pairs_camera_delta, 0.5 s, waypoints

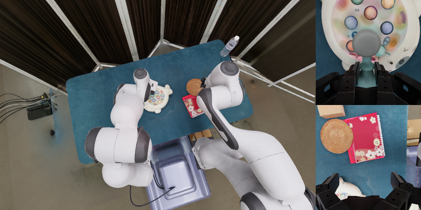R 271 -65 886, 1 22 97, 22 95 -22, 85. L -88 -95 1115, 1 22 98, -23 95 -21, 25. Camera 1164, 0 -22 -98

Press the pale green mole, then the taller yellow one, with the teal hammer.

L: position x=-9 y=-3 z=-40 grip=-12
